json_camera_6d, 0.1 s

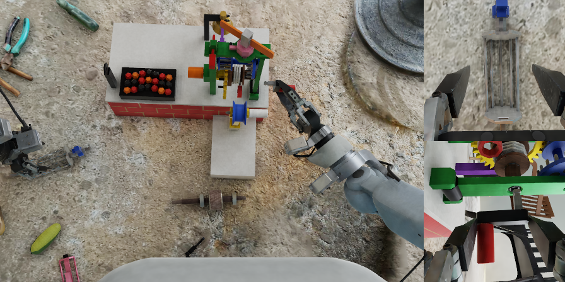R 153 -119 1074, -61 -78 15, 0 -19 -98, 53. L -404 37 1157, 33 13 94, 34 91 -24, 65. Camera 1201, 0 -26 -97
{"right": {"position": [0.153, -0.119, 1.074], "rotation": [-0.790, 0.603, -0.113, -0.001, -0.186, -0.983], "gripper": 0.053}, "left": {"position": [-0.404, 0.037, 1.157], "rotation": [0.880, -0.401, -0.253, 0.344, 0.907, -0.242], "gripper": 0.065}}

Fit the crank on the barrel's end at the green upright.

{"right": {"position": [0.155, -0.130, 1.076], "rotation": [-0.792, 0.600, -0.112, -0.001, -0.185, -0.983], "gripper": 0.012}, "left": {"position": [-0.404, 0.037, 1.157], "rotation": [0.880, -0.400, -0.255, 0.343, 0.908, -0.242], "gripper": 0.066}}
